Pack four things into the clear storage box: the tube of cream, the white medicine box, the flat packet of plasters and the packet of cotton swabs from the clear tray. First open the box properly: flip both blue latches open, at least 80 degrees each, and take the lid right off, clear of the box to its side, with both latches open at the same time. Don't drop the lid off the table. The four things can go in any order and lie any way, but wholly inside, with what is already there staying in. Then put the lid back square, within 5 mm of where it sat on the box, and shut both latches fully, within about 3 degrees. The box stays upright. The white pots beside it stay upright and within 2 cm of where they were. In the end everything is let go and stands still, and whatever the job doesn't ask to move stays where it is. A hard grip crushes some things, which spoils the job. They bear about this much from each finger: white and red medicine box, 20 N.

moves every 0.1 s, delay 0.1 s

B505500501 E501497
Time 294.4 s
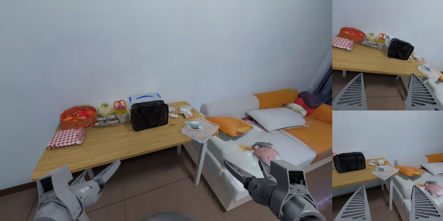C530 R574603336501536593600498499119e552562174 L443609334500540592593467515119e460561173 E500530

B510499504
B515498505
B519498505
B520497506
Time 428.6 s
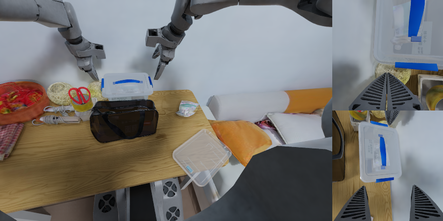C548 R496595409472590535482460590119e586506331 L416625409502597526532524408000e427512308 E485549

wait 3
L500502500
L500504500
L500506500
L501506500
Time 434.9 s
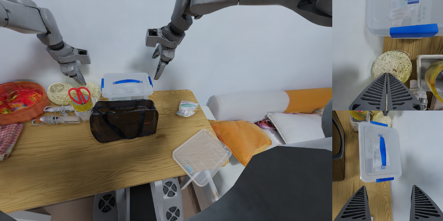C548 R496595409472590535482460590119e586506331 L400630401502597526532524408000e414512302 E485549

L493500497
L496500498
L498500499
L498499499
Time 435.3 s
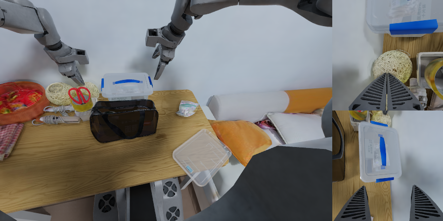C548 R496595409472590535482460590119e586506331 L399630401502597526532524408000e413512302 E485549

L498499499
L500500500
hold
hold
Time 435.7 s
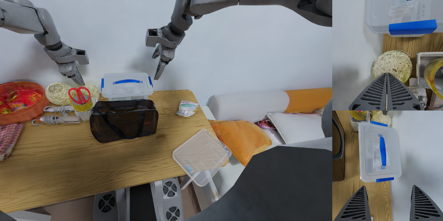C548 R496595409472590535482460590119e586506331 L399630401502597526532524408000e413512302 E485549

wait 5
L502500501
L504500502
L506499502
L506500502
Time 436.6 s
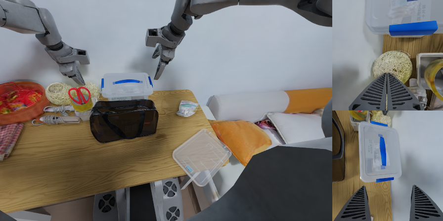C548 R496595409472590535482460590119e586506331 L400630401501597525532524408000e413512302 E485549

L507500503
L508499503
L507500503
L507502504
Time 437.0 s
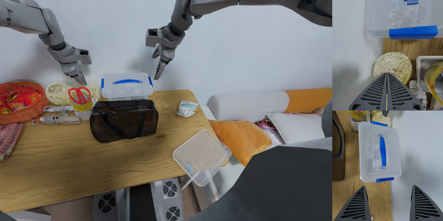C548 R496595409472590535482460590119e586506331 L402630402501597525532524408000e415512303 E485549

L507503504
L508504503
L508503503
L507502503
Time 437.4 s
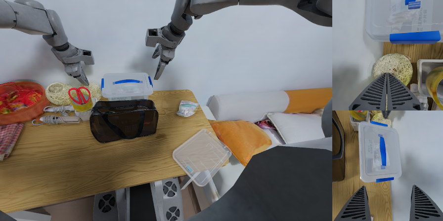C548 R496595409472590535482460590119e586506331 L404631403501597526532524408000e416513304 E485549

L507501503
L507501502
L507501502
L507501502
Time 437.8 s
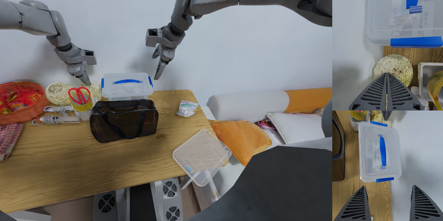C548 R496595409472590535482460590119e586506331 L406632404501597526532524408000e418513305 E485549

L505501501
L505501501
L506501501
L505501500
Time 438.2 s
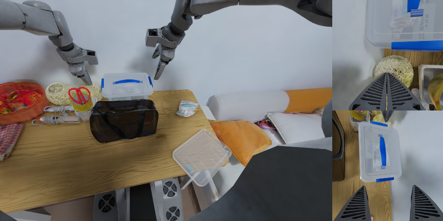C548 R496595409472590535482460590119e586506331 L408632405501597526532524408000e420514305 E485549

L505501500
L506501501
L506501501
L504501500
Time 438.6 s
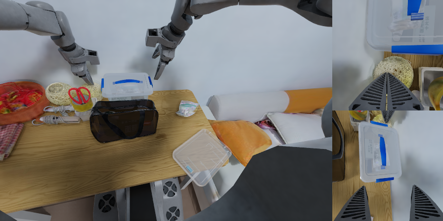C548 R496595409472590535482460590119e586506331 L409632406501597526532524408000e420514306 E485549

L502501499
hold
hold
L500500500
hold
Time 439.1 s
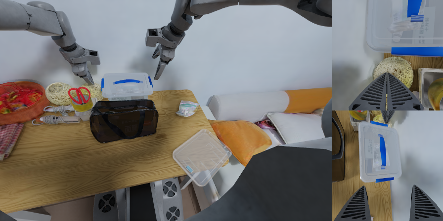C548 R496595409472590535482460590119e586506331 L409632406501597526532524408000e421514306 E485549

hold
hold
hold
hold
hold
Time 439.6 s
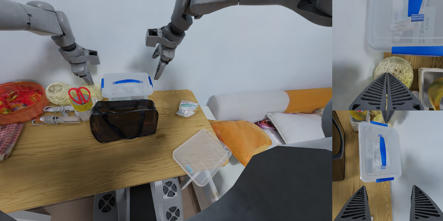C548 R496595409472590535482460590119e586506331 L409632406501597526532524408000e421514306 E485549

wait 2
L500499500
hold
L500497500
L500496500
L495491499500498501533
L491486498500495502533
